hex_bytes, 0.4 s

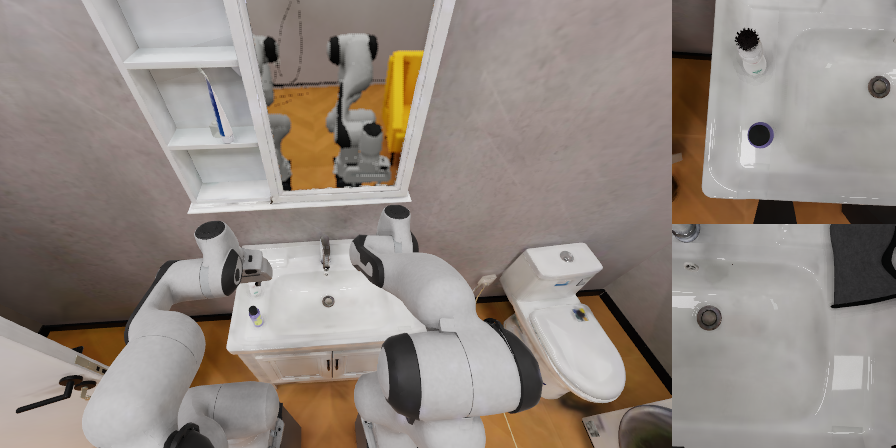R 160 849 542, -2 100 2, 99 1 12, 78. L -295 798 442, 2 100 4, 99 -2 10, 77. Camera 1116, 0 76 66, 100 0 0

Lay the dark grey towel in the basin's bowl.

BA5A8ABF680787D7D6000800800800800800800000
